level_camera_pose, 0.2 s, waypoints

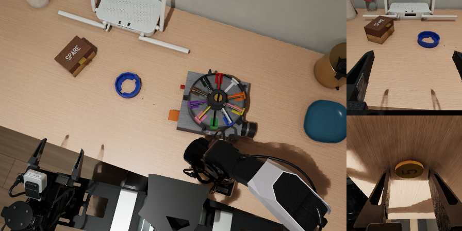R 169 916 22, 32 94 -10, 32 -1 95, 43. L -278 772 90, 26 10 96, 96 1 -26, 94. Camera 929, 0 98 22, 100 0 0
R542729255532594490532499595043 L431693273526510596596501474094

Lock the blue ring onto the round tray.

R542728255532594489532500595045 L432691280525523594597499475094
